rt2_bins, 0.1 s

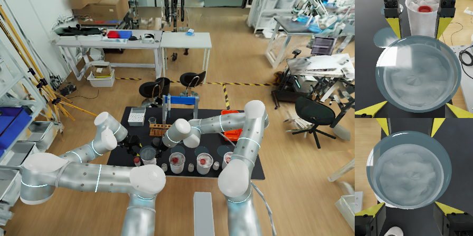R 558 217 158, 3 47 -88, 100 -7 -1, 60. L 567 341 165, -3 -47 -88, -100 7 0, 61. Camera -98 51 1269, 67 2 -75, 4 -100 0

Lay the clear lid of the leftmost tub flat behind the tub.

0 128 128 128 128 128 128 74 128 128 128 128 128 128 75
